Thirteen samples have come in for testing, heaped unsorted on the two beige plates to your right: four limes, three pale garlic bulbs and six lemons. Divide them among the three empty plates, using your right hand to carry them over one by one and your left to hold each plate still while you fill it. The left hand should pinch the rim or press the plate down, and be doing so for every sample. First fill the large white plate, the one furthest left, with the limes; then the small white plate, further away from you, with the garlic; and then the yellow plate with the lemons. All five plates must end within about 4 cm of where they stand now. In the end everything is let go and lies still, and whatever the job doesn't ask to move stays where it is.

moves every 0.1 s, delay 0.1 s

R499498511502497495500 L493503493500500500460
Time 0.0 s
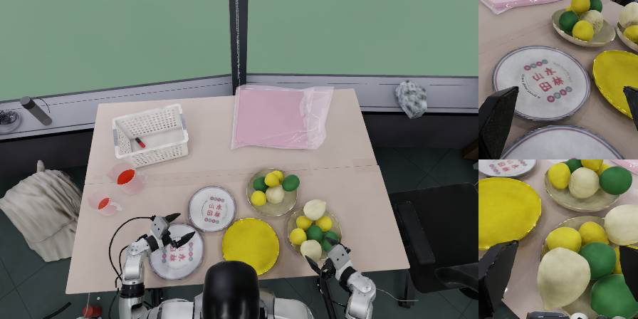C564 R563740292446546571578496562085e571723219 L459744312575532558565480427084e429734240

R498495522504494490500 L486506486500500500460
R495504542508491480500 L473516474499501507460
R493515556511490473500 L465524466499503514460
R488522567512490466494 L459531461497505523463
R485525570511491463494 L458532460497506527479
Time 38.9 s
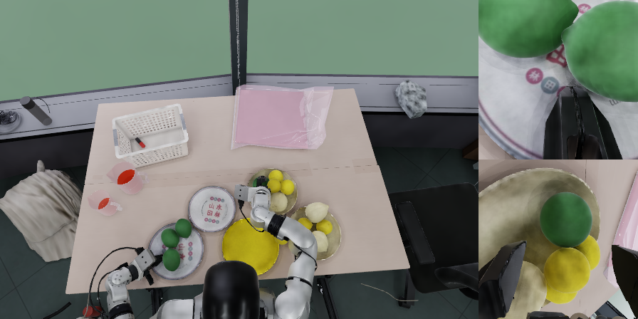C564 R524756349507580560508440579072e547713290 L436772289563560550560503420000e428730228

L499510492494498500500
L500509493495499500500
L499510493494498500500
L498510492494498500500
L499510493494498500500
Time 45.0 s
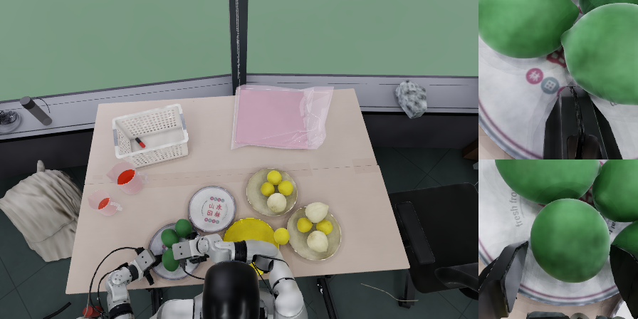C564 R458767295445584505478480595068e524728284 L436772289563560550561503420000e428730228

R510483498 L499510493495499500500
R530476503500502505506 L498510492494498500500
R547475508500504509506 L499510492494499500500
R561476510501507515513 L500509493495499500500
R562475508502508518510 L499510493495498500500
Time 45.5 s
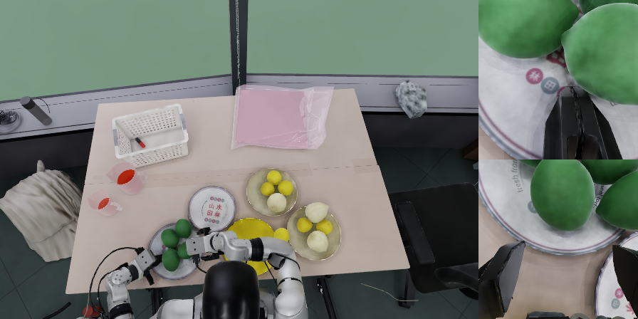C564 R468761297443582508482479596073e533728286 L436772289563560550561503420000e428730228

R564475508503511520506 L499510493495499500500
R564474509504514521500 L499510493495499500500
R564475510504517520500 L500502494495499500500
R565474512504520519500 L500494496495499500500
R568475513504524517500 L496486494495498500500
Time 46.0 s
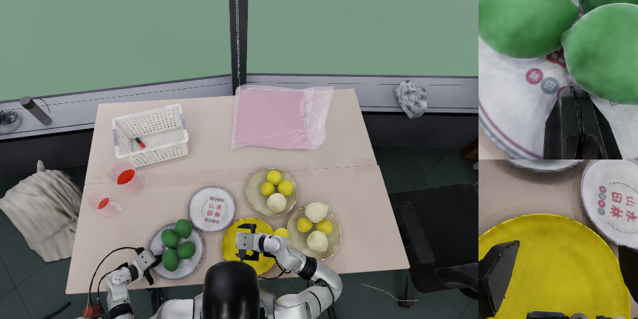C564 R504756301427565524513479597083e568731262 L435772289562561549561502421000e428729228

R572477513503527514500 L493478496
R576481511502530510500 L496465513500501499500
R578483507502532507500 L498457528501503499500
R578489498501535502500 L506457546499503499500
R578493491500537498500 L512461555498501500500
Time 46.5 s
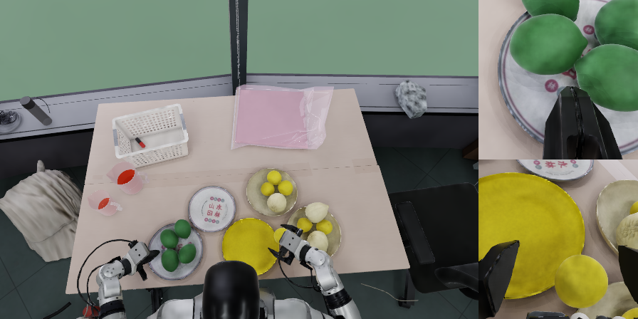C564 R536751302436554555557486581083e575725233 L433760294562564546560500420000e424723231

R574498483499538492500 L525477560494499501500
R569501477498538489500 L533494559492497501500
R557506479498532487500 L541511555488496502500
R549508483497528486500 L543522551486495504500
R532512493497518489500 L544532542484496506500
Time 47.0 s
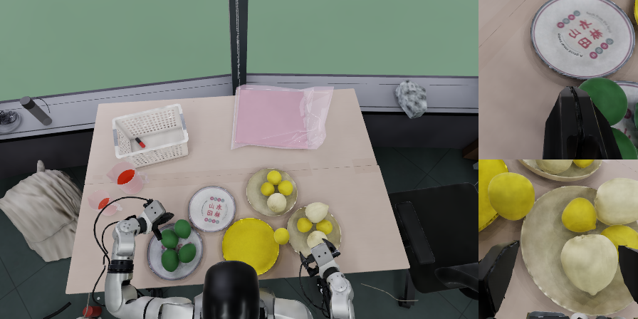C564 R565751294478558578589479540083e568722215 L447749322562565544560496420000e423721257

R520515498497511493500 L543536536484496507500
R509512500497505496500 L536534527486497506500
R507509496497503498500 L529529521488498506500
R504506495497501498500 L516522514492499505500
R504504495 L510516510495500504500
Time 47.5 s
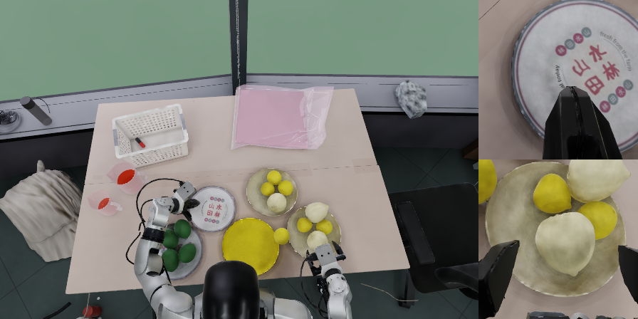C564 R570754295493560580592473529083e567724214 L466763335558575531564482425000e437724277

R503505495497501499500 L504508507499501503500
R503504495 L503500506
R503504495 L503494505503502502500
R503504496 L504493505503502501500
R503503496 L505493505503502501500
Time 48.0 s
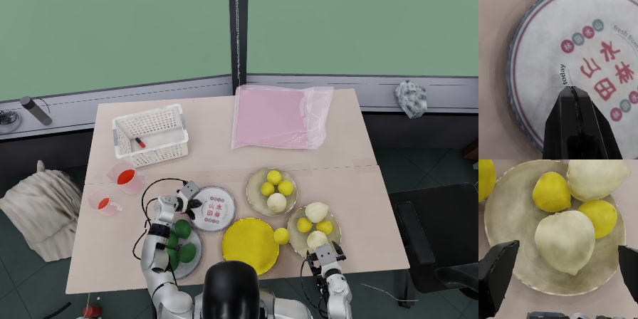C564 R571754295493560579592473529083e567724214 L466768336556578528565480427000e440725280

R503503496 L503494505
R503503496 L503493505
R503503496 L503493504
R503503496 L503494504
R503503496 L503494504
R503503496 L503493505
R503503496 L504493505
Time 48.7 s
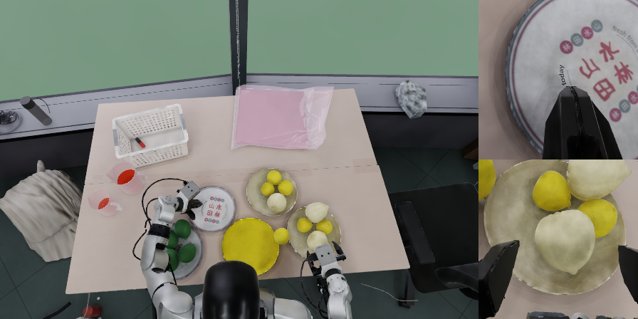C564 R571755294493561579592473529083e567723214 L466768336556578528565480427000e440725280

R503502496 L504493505
R502502497 L503493505
R502502497 L504493505
R502502497 L504493505
R502502497 L504493505
R502502497 L504493505
R502502497 L504493505
R502502498 L503494504
R501501499 L502496503
L501498502
L501498501
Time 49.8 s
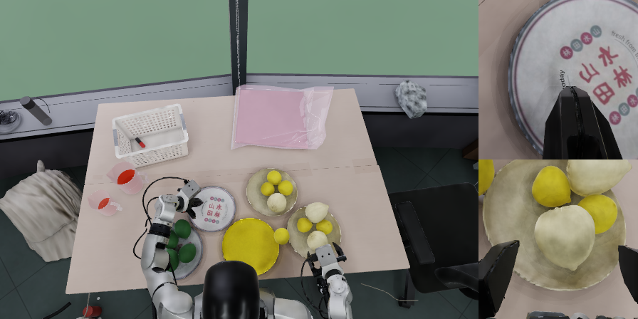C564 R571755294494562578592473528083e567723214 L467767337556578529564482426000e441724280

L501498501
L502499501
L501499501
hold
hold
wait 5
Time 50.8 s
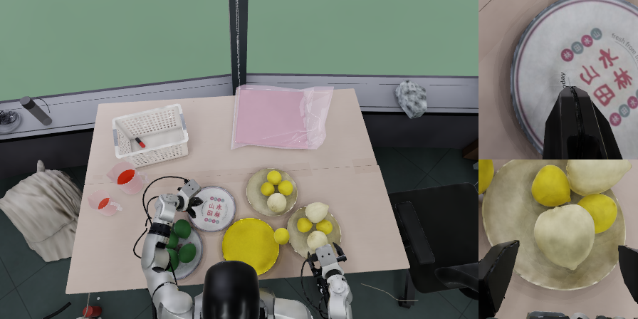C564 R571755294494562578592472528083e567724215 L467766338556578529564482425000e441724281

R499508507499504500500 L501506499
R498516513498508501500 L500511499
R499523518496510502500 L499514500
R501529518495511503500 L498516500
R503527514495507502500 L498515499
R502523510497503501500 L498514498
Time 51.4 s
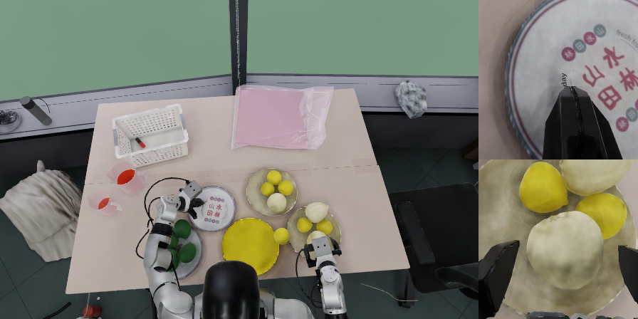C564 R571761300502563577595474519083e568729221 L468769338556577529563482425000e442725281

R502516506 L498512498
R502509508 L498511499
R501504506501500499464 L498512499
R501501504501500499464 L497516497
R500499503501500500477 L497515496497499502500
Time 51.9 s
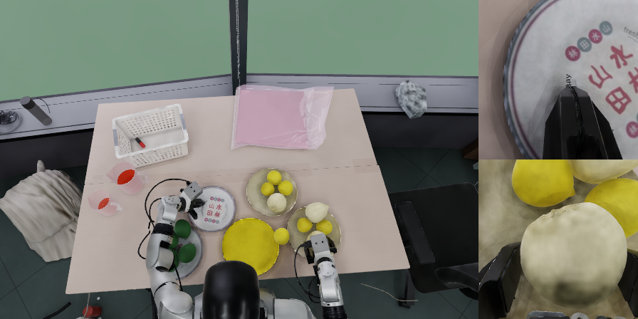C564 R572768303503566575595476518070e568732225 L468772339558576530562483424000e444726281

R500499503501500500480 L496515494496498502500
R497488503501500500480 L495515492496498503500
R493477504501500500480 L496514492496498503500
R483459509502494503490 L496514492496498503500
R475449514503488507490 L495514492496498502500
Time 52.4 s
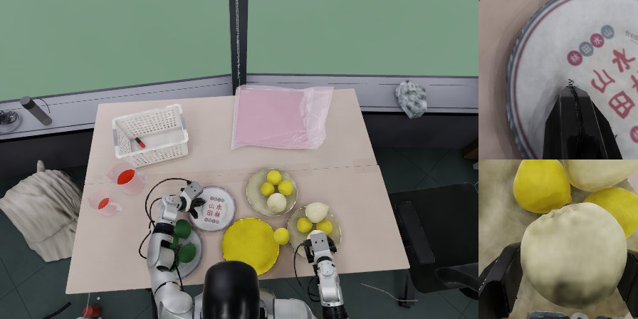C564 R571764303503566575595475518068e569732228 L469772340558575531562484423000e444726281

R460454524503480508490 L495514492496498502500
R448464532503476508490 L496514492496498502500
R436480536503472506490 L495515492495498502500
R432494535501470503490e504491553 L495515492495498502500
R428504533501469500490e498491554 L495515492495498502500
